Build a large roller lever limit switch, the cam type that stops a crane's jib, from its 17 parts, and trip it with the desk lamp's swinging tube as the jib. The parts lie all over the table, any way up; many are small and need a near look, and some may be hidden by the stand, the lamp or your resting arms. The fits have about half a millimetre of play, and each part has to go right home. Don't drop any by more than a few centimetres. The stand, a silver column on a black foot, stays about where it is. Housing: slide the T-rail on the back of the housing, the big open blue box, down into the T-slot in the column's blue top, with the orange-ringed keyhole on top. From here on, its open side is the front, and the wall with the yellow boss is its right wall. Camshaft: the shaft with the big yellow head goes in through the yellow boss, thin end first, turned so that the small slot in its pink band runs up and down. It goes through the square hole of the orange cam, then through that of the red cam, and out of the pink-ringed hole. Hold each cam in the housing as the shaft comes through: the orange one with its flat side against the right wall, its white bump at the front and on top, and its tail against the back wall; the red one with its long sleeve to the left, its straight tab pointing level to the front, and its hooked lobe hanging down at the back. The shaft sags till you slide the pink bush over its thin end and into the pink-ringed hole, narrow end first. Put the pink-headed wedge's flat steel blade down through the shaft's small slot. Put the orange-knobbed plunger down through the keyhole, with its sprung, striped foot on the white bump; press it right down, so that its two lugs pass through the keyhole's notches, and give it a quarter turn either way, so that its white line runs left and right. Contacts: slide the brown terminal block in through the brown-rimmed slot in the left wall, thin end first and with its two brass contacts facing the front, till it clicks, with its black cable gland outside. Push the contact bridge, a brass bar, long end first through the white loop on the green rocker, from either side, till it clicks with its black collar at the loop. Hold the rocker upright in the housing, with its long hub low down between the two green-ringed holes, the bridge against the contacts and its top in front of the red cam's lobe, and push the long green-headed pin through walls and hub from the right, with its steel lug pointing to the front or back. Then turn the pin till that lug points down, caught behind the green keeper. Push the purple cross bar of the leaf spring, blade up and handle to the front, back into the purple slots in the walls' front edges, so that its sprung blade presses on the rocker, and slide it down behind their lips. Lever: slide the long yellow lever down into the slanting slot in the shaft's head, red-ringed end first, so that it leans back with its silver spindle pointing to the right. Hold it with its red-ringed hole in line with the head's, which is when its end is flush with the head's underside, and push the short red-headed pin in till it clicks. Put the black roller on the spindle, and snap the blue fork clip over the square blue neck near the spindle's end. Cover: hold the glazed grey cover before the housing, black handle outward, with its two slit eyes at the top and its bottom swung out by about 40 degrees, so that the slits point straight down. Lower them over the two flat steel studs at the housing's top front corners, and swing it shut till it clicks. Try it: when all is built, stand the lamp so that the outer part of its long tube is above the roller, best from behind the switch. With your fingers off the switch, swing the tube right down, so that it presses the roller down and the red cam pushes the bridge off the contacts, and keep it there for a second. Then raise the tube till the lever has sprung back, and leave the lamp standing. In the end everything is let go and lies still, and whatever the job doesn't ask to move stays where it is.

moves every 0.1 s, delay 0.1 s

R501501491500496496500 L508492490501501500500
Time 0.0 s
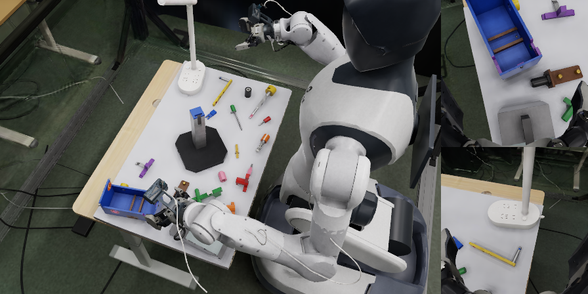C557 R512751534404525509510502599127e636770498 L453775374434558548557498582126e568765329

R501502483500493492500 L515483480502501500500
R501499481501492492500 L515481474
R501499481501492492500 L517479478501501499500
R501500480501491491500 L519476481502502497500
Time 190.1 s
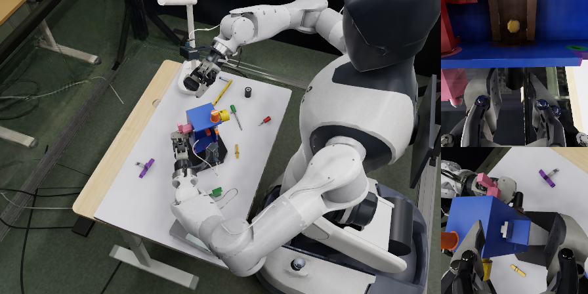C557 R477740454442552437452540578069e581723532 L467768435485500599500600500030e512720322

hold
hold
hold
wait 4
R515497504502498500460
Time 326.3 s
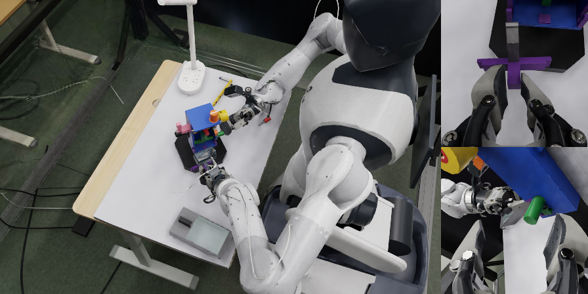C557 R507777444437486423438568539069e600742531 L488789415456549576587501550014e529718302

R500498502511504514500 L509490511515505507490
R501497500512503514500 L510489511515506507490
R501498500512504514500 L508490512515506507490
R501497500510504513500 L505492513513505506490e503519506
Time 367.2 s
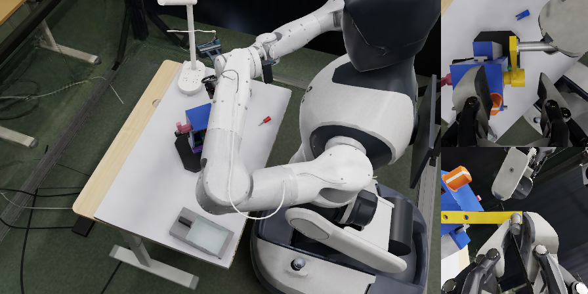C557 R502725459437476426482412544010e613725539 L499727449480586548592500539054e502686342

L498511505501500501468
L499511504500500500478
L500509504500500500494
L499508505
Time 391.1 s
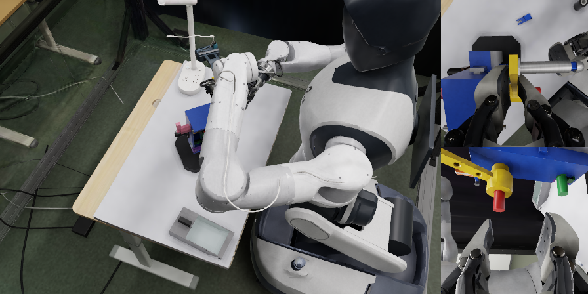C557 R515759459441513420490597523050e630758518 L497734453479585548592501539007e501688345

R511520531518496505500
R510520531518497506500
R510521530519497506500
R511520530518497505500
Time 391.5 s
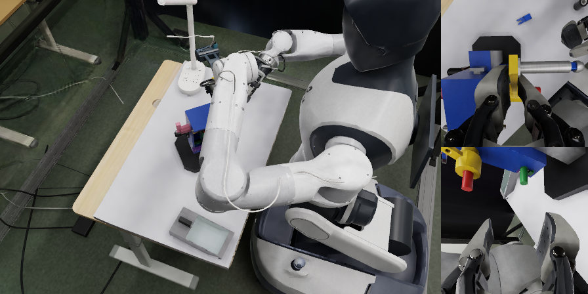C557 R520768473444532424478584551051e634750525 L497734453479585548592501539007e501688345

R511520530518496505500
R511520531518496505500
R511520531518496505500
R511520530518497505500
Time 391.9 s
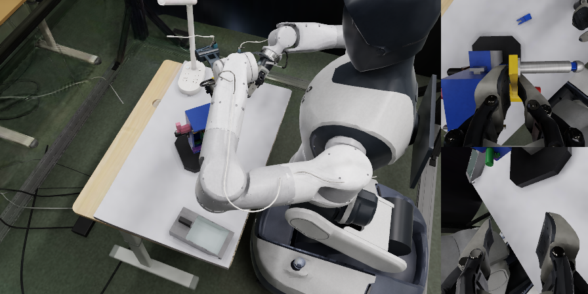C557 R524775483445545429470568567051e637743528 L497734453479585548592501539007e501688345

R512520530518497505500
R512519529518496506500e512484503
R512519529518496506500e512489500
R512520530518496505500
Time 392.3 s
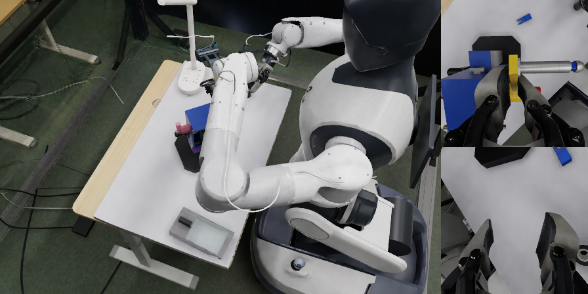C557 R529784497444559442459541582051e642738529 L497734453479585548592501539007e501688345

R512519529518497505500
R507511517510499503500
R507509513508499503500
R507511516510497504500
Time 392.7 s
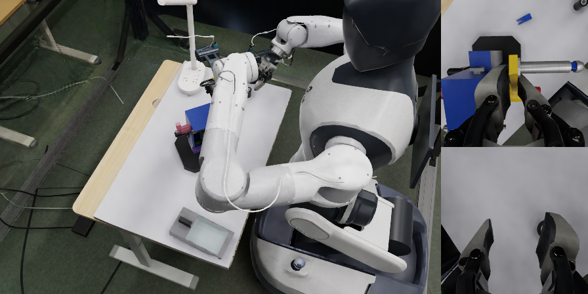C557 R532789505443566452455524586051e645738527 L497734453479585548592501539007e501688345

R507511516510498503500
R504507510505499502500
R504505507504499502500
R504506509505499502500
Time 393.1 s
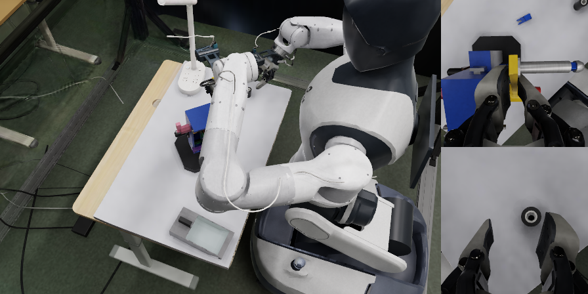C557 R534793511441569458452511587051e648740524 L497734453479585548592501539007e501688345

R504506508505499502500
R503505506504499501500
R503504505503499501500
R503504505503499501500
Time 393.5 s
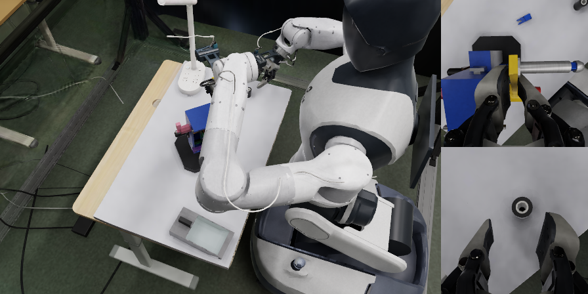C557 R535795514440571463450503587051e650741523 L497734453479585548592501539007e501688345

R503505506503500501500e503496500
R503505506503500501500e503495501
R503504504
R502502501
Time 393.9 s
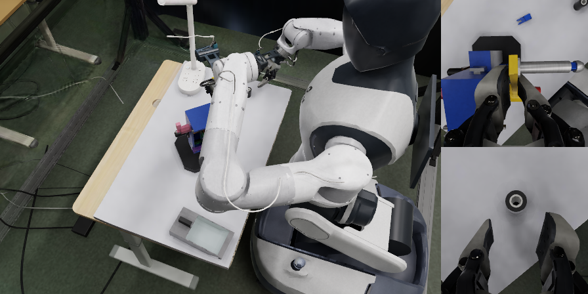C557 R536796516439572466450499587051e650740522 L497734453479585548592501539007e501688345

hold
hold
R495508496498499505493
R490516493497498509493
R489519491497499505495
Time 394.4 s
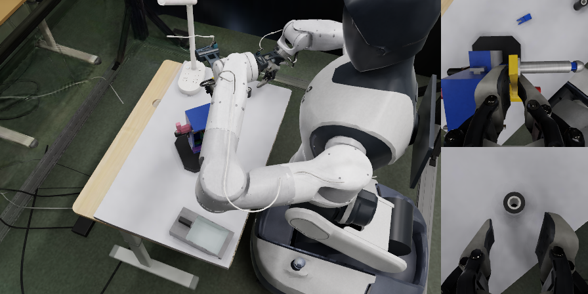C557 R534798516436568465449497586047e650741522 L497734453479585548592501539007e501688345

R488515492e489501507
R489509494e490496509
R493509495
R496506496
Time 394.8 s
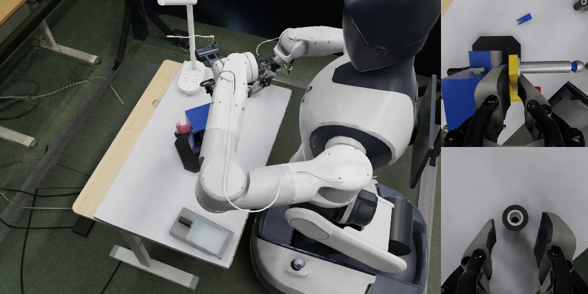C557 R530804513435566463448497586044e647743523 L497734453479585548592501539007e501688345

R497504498
R498502499
hold
R499500500499500500460
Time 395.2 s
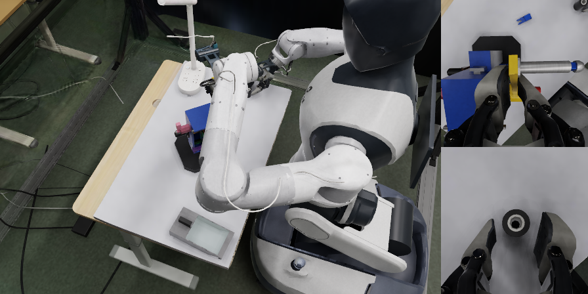C557 R529804513435566463448497586044e646744523 L497734453479585548592501539007e501688345

R500500500499500500460
R500501499500500500468
R500501499500500500473
R500501499500500500473
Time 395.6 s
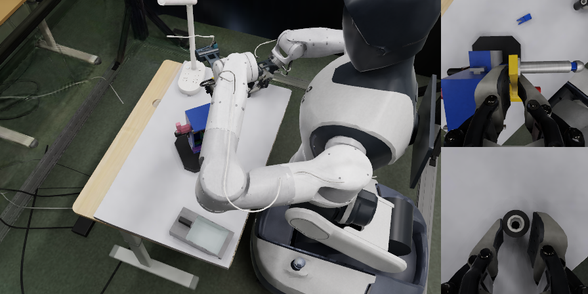C557 R529804513435566463448497586028e646744523 L497734453479585548592501539007e501688345

R500501499500500500473
R500497499
R500493499
R500483500e503487507
R500476500e504484508
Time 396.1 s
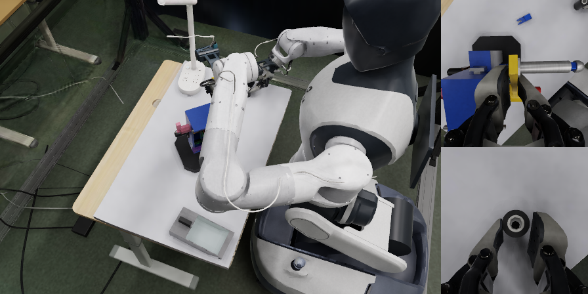C557 R529801512435566463449497586028e646743524 L497734453479585548592501539007e501688345

R501483500
R501494499
hold
hold
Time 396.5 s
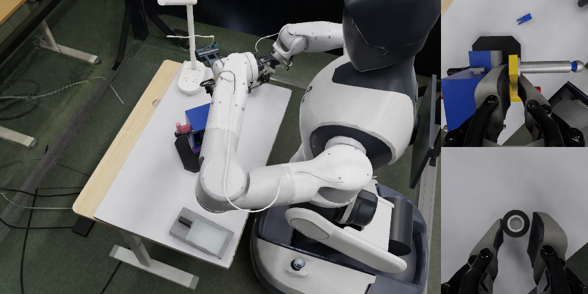C557 R529797512435566463448497586028e648740524 L497734453479585548592501539007e501688345

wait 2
R498489492500497508490
R495477484501494515490
R496471480501492518490
R496470480501492518490
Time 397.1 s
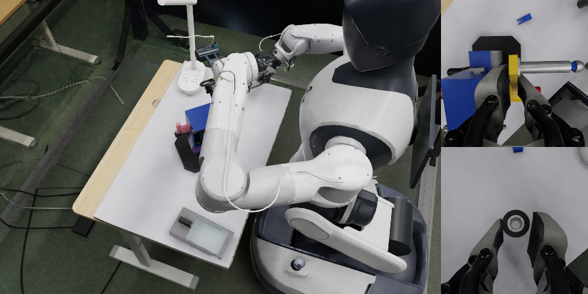C557 R528791508428557460444488582028e650742522 L497734453479585548592501539007e501688345

R496470481501492517490e508500494
R495470480501492518490e506495499
R496472480502492517490
R497473480501492517490
